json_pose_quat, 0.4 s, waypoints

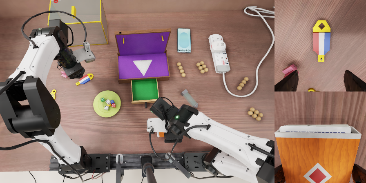R 135 -99 41, 1 0 -100, 100 1 1, 74. L 375 294 99, -1 0 -100, -84 -54 1, 54. Camera 63 33 785, 30 0 -95, -1 -100 -1
{"right": {"position": [0.135, -0.099, 0.041], "rotation": [0.003, 0.704, 0.710, 0.002], "gripper": 0.074}, "left": {"position": [0.375, 0.294, 0.099], "rotation": [0.003, 0.877, -0.480, -0.004], "gripper": 0.054}}

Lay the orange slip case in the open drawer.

{"right": {"position": [0.161, -0.086, 0.109], "rotation": [0.001, 0.707, 0.707, 0.025], "gripper": 0.063}, "left": {"gripper": 0.056}}
